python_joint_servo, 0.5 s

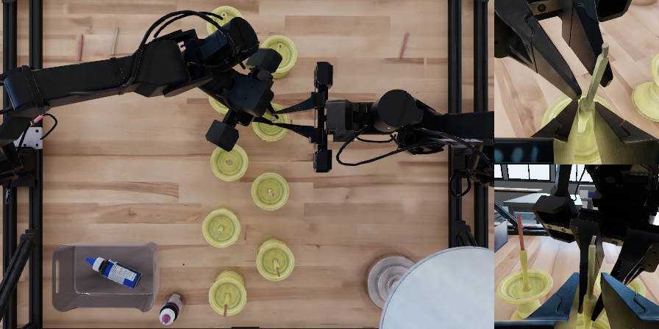R joints -18 98 22 71 -18 -4, 76 -61 141, 1 100 -8, 100 0 3, 15. L joints 21 117 82 -15 38 35, 81 -45 115, -40 -68 -61, -87 49 3, 9. Camera -7 -5 852, 0 0 -100, 0 -100 0
right.servo_j([-0.310, 1.717, 0.390, 1.233, -0.306, -0.065])
right.gripper.move(0.015)
left.servo_j([0.372, 2.039, 1.427, -0.262, 0.668, 0.612])
left.gripper.move(0.009)

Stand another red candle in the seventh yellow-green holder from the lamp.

right.servo_j([-0.357, 1.618, 0.373, 1.144, -0.373, -0.079])
right.gripper.move(0.026)
left.servo_j([0.378, 2.028, 1.421, -0.267, 0.672, 0.619])
left.gripper.move(0.029)
